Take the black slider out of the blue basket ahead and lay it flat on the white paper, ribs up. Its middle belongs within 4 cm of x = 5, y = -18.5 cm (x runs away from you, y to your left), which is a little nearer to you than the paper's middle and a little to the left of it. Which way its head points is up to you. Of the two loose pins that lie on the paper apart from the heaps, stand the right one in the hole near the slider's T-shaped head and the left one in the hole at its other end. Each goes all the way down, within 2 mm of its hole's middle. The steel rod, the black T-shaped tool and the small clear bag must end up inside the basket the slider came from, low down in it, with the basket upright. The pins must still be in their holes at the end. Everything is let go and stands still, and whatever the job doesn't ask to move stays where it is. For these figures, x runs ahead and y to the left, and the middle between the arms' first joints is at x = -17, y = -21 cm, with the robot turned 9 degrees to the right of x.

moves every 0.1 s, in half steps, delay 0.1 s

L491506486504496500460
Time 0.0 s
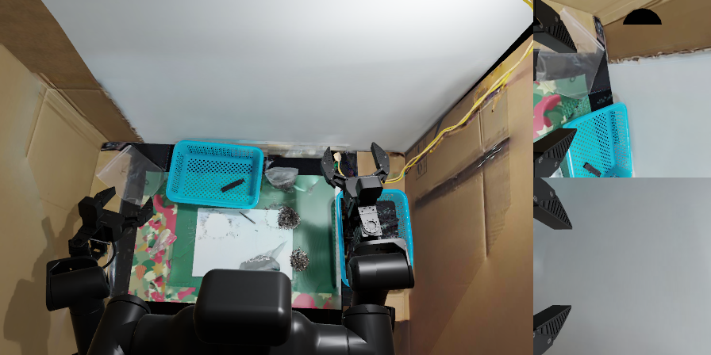C573 R553740349490524597599499510108e559772223 L406781327524558578596498472108e405765199

L483512473506494502460
L466526456504488500460
L457530448502484498460e530464426
L457534448500484498460e519458431
L452536450494484498466
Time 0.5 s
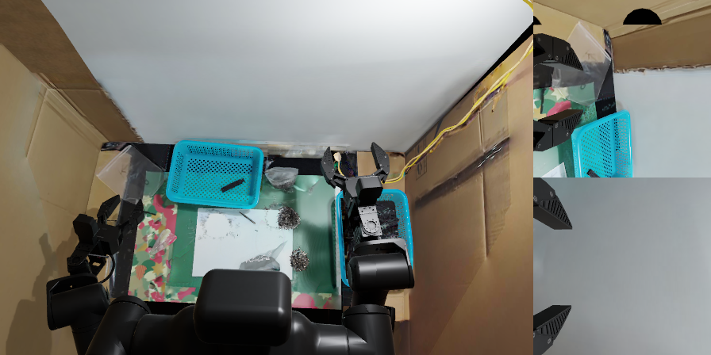C573 R553740349490524597599499510108e559772223 L400784319517554583598499480055e411760187

L448536450488480495480
L448530458488480495492e501476472
L448526458486478497500e487474475
L444528453480476499500
L456518464484480501500
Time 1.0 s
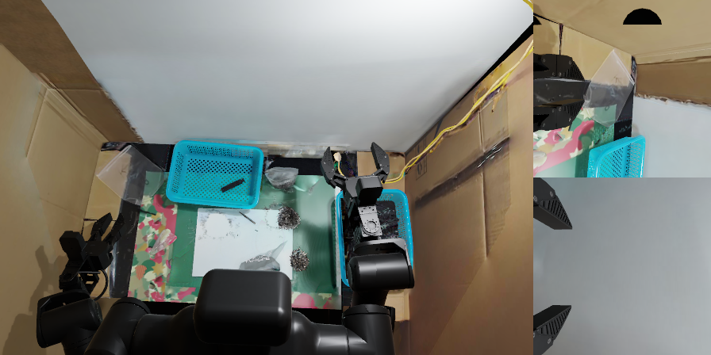C573 R553740349490524597599499510108e559772223 L387793308505562578600494499029e413755180

L458508466486480503500
L458508462484478503500e490488492
L460506466486480503500e484486491
L466510468488486503500
L475510475492488502500
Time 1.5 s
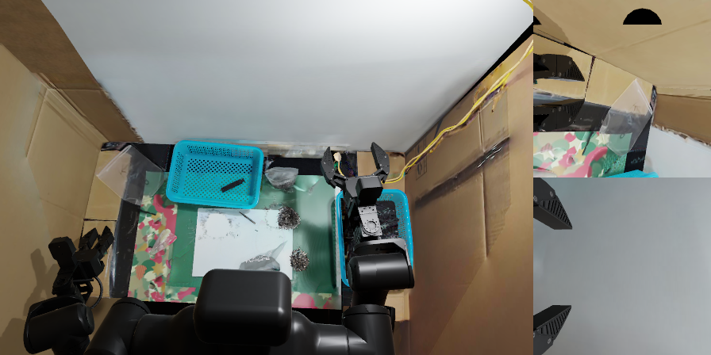C573 R553740349490524597599499510108e559772223 L377796298491572569598496517029e412753179

L481508483494490502500
L485508487494492502500e486486491
L487506489496494502500e479480487
L485508487496496502500
L492508490496496500500
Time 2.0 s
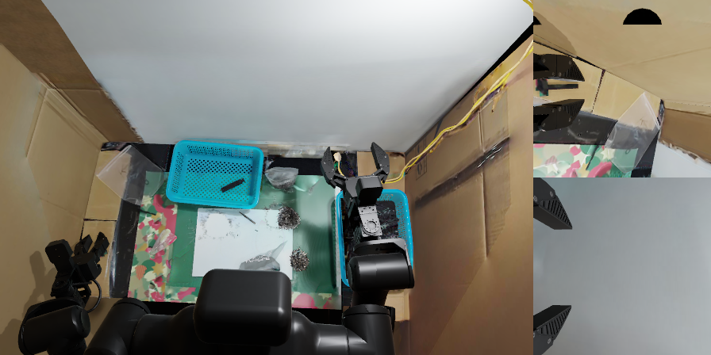C573 R553740349490524597599499510108e559772223 L372798295484575564597499525029e410752178

L494510492
L494510494498496500500e481478487
L496514492e479474485
L496512492
L500506496
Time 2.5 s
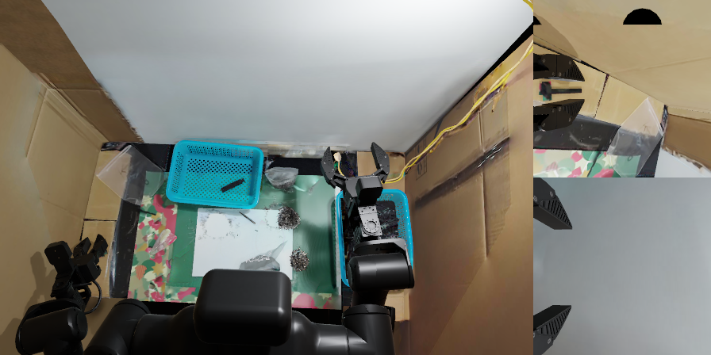C573 R553740349490524597599499510108e559772223 L371800293482576562596500527029e408749176

hold
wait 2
L502512500498500500490
L504524500498498500490
L504530500500498500492
L504530500e485480489
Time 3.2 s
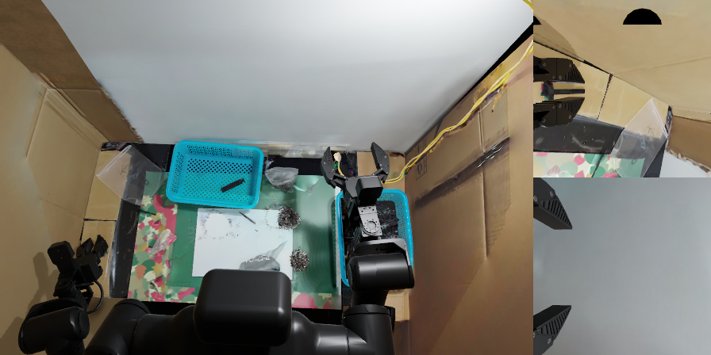C573 R553740349490524597599499510108e559772223 L371803293481576562596501528021e408749176

L504526498e477474487
L502522494
L502512496498500498481
L500504498500500500481
L498500500500500500488
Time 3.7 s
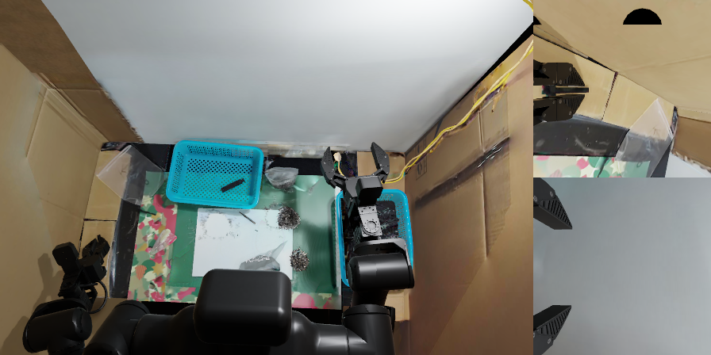C573 R553740349490524597599499510108e559772223 L372807293482577562596500528010e406746174

L500502500500500500493
L500502500500500500493
L500500500500500500493
L500484500
L500466500
L496454502e476478495
L496454502e472474493
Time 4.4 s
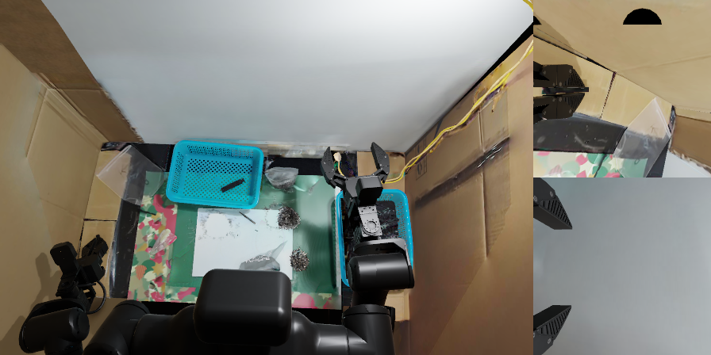C573 R553740349490524597599499510108e559772223 L372803293482577561596499528008e405745174

L494474498
L496490500
hold
hold
hold
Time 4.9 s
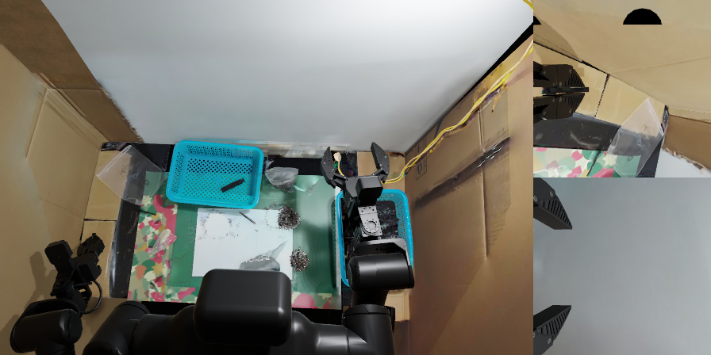C573 R553740349490524597599499510108e559772223 L371799293482577562596500528008e402743174

L512496509
L525492519502502500492
L544484536504506498492
L552482544502508498492e471516529
L550482544502508500492e469512528
L548484542502506500492
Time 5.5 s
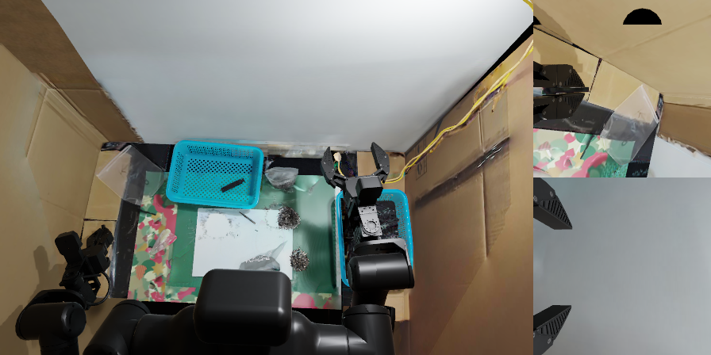C573 R553740349490524597599499510108e559772223 L379796300484576563597500525008e399746178

L556482545504508498492
L559478551504508498492
L538488530
L538486532504506500492e483510527
L548486538504506500492e480512535
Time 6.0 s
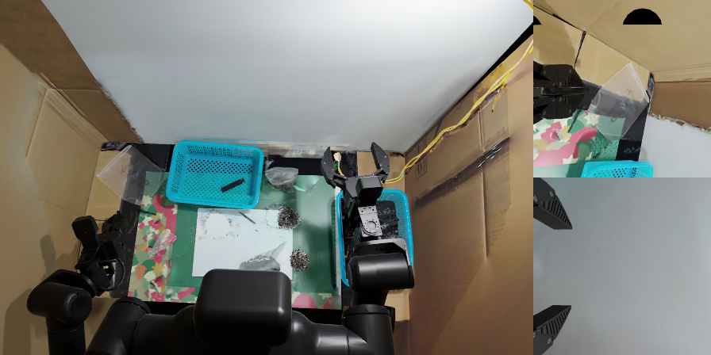C573 R553740349490524597599499510108e559772223 L391792309487575565598499521008e396753188

L560482547504508498492
L538488530504504498493
L536490530504504498493
L548488538504506498493
L560484547504508498493e485520557
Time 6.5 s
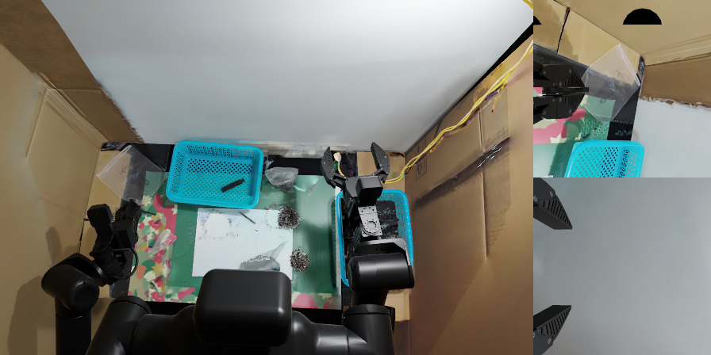C573 R553740349490524597599499510108e559772223 L402789318490573567599498516008e393757197

L538490530e486508535
L540492530504504498493
L548492536504506500492
L562488543504508500492
L539492528504506498492
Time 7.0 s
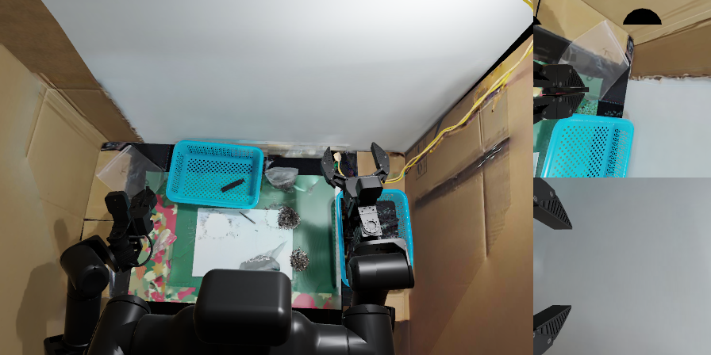C573 R553740349490524597599499510108e559772223 L413786327494571570599497512008e391761208

L543496528504506498492
L550496534502506500492
L568494541504510498492
L541496526502506500492
L543502522500506500492
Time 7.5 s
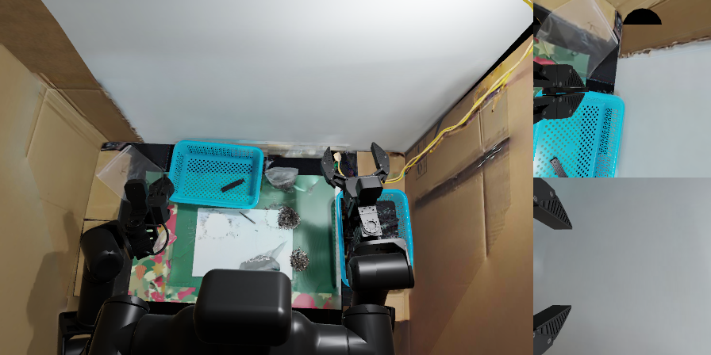C573 R553740349490524597599499510108e559772223 L425784335498569572600497506008e393766219

L555504529500510500492
L570504535500512500492
L541502522500506500492
L545504520498508500492
L557510525496512502492e507502554
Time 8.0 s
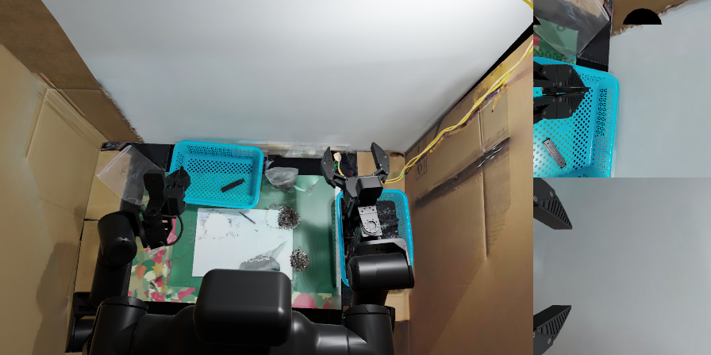C573 R553740349490524597599499510108e559772223 L437785341503569572600498499008e396768230

L574510530496516500492e511500566
L543506520498508502492
L543508518496508502492
L559514521492514502492
L573512526492516502492e515492569
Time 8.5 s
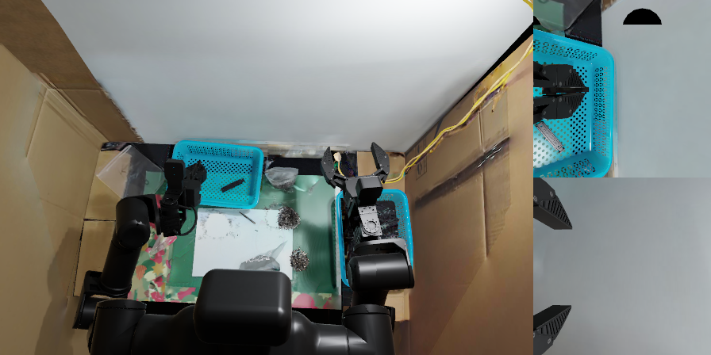C573 R553740349490524597599499510108e559772223 L450787346508572569599499489008e399768242

L545506518496508500492e498488544
L539520516496510500492
L547534518494512502492
L545530514494510502492
L530532509496506500492
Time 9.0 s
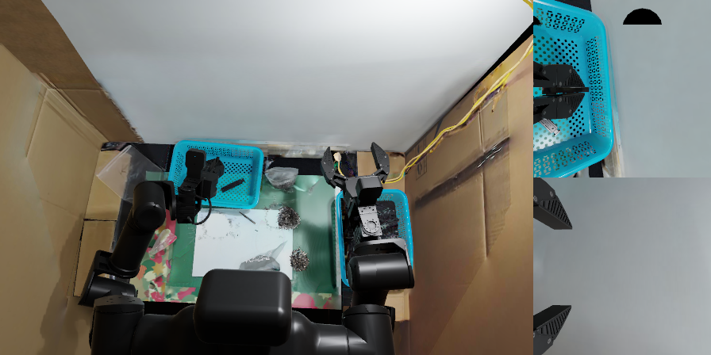C573 R553740349490524597599499510108e559772223 L463792351514575564598500479008e401767253

L514536505e492496504
L512538499e490496498
L506534500498502502492
L506524498
L502518500
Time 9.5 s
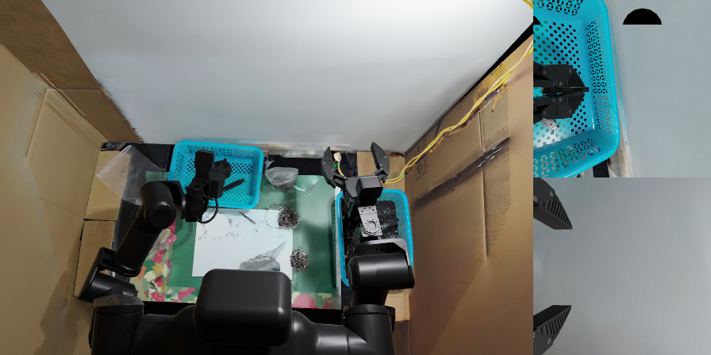C573 R553740349490524597599499510108e559772223 L466800352515576563597500477008e401766254

L502516500
L500518498
L500516498
L500516498
L500514498
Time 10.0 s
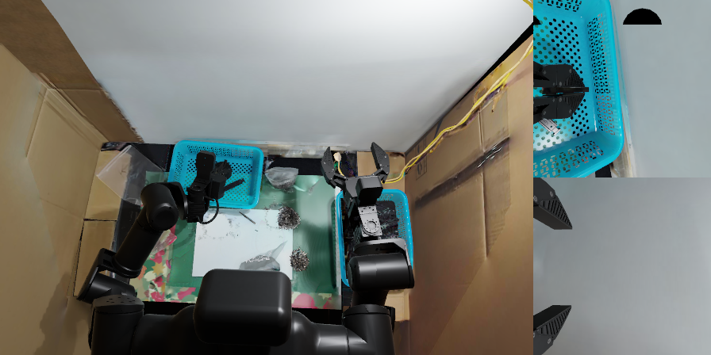C573 R553740349490524597599499510108e559772223 L466803352515576563597500477008e401766253

L500512498
L500510500
L502508498498500500514
L500506498498500500514
L502504500500500500512
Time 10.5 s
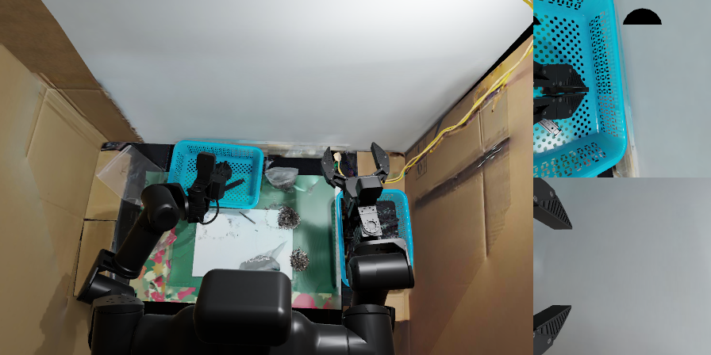C573 R553740349490524597599499510108e559772223 L466804352514577563597500477013e401767252

L502502500500500500505
hold
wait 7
L500486500
L500472500
L494442500504500498500
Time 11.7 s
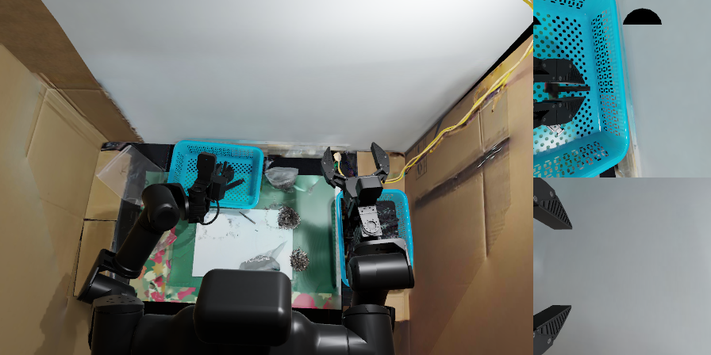C573 R553740349490524597599499510108e559772223 L466804351514577562597501477020e401766252

L490424494504500496500
L475434479506500492540
L462452466507500488540
L462476462506500490540
L460484458506500490529
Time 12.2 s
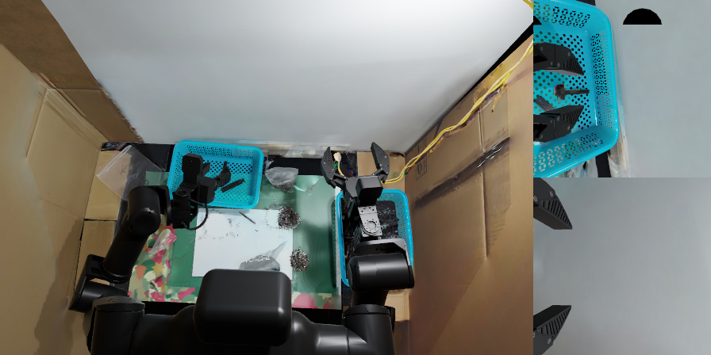C573 R553740349490524597599499510108e559772223 L462791346520574564597495476054e396765248

L456488450506502490519
L447490444506502490510
L464494462504500494500
L462498460502502496500
L460492450502506494500
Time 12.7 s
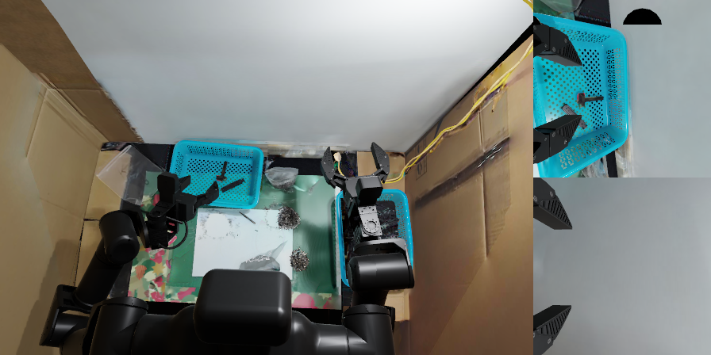C573 R553740349490524597599499510108e559772223 L453788335528570566596487474077e384760229

L447494444502504496500
L464496462
L464500458500506502500
L462498450500510500500
L451500442500510502500
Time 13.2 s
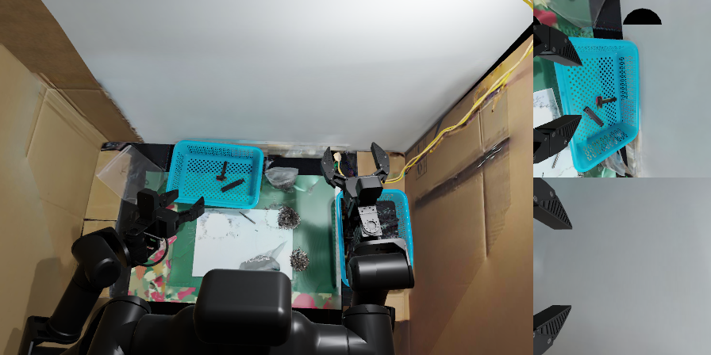C573 R553740349490524597599499510108e559772223 L444787323534568565593483468077e376750212

L464500460500506502500
L466504460500510504500
L462506452500516506500
L453510442500516508500
L470506461500510506500
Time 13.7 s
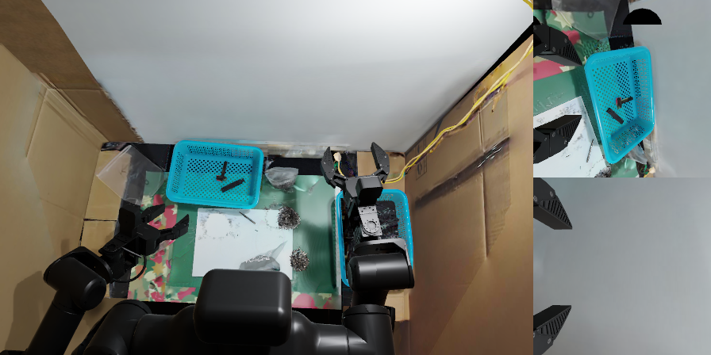C573 R553740349490524597599499510108e559772223 L434788311540569561589486458077e374738196

L472512459500514508500
L466514454504520510500
L461520448502520510500
L474516465500512506500
L481518475500508506500
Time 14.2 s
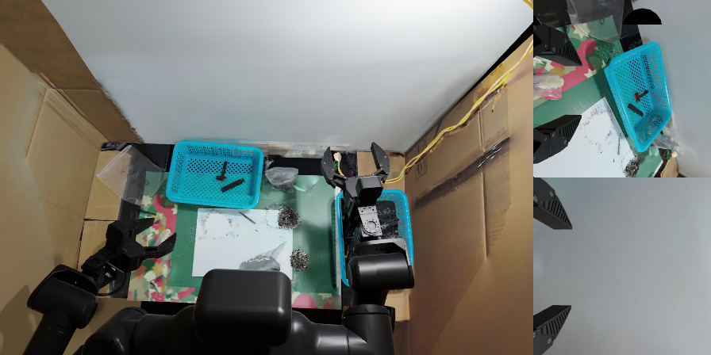C573 R553740349490524597599499510108e559772223 L426791300543570556583493445077e375726185

L483518477502510508500
L485520477500510506500
L489516481500508504500
L491514484502506504500
L493510488500506502500
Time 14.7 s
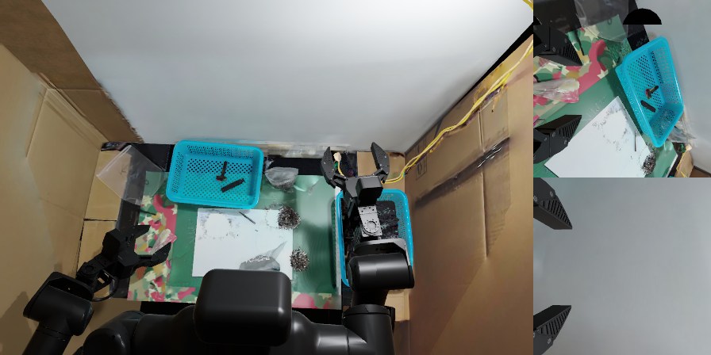C573 R553740349490524597599499510108e559772223 L422795295544571555579499439077e375721183

L496510490
L496510494502504502500
L498512494
L498512492
L498510494500502502500
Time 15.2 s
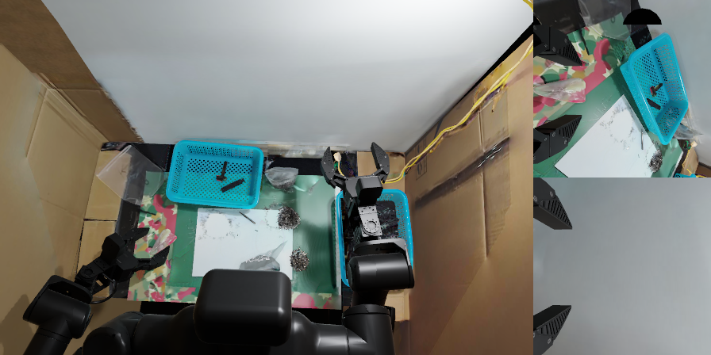C573 R553740349490524597599499510108e559772223 L421798294544572554577500436077e375719182

L500506498
hold
hold
hold
L500508500500502500486
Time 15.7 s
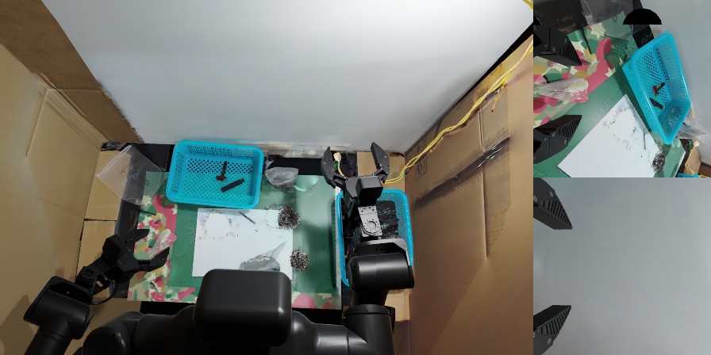C573 R553740349490524597599499510108e559772223 L420799293544572554577500436077e375719182

L500518502500500500486
L500524502500500500489
L502526502
L500524500
L500520500
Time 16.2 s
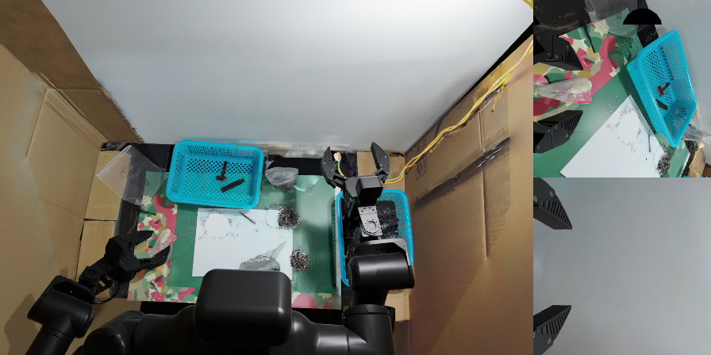C573 R553740349490524597599499510108e559772223 L420804293544572553577500436065e374721184

L500514500
L502508500
L502504502500500500460
L500500502500500500460
L500500500500500500460
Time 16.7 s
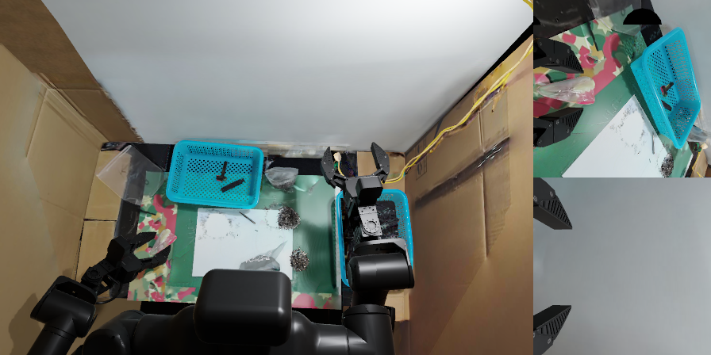C573 R553740349490524597599499510108e559772223 L420807293544572553577500436046e374722184

L500500500500500500463
L500500500500500500465
L500500500500500500465
L500500500500500500465
L500484500
L500468500
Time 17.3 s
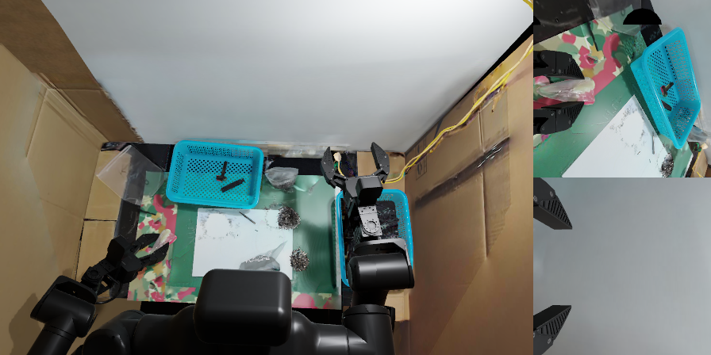C573 R553740349490524597599499510108e559772223 L420806293544572553577500436035e374722184

L502456502
L502456500
L500472500
L500490500
hold
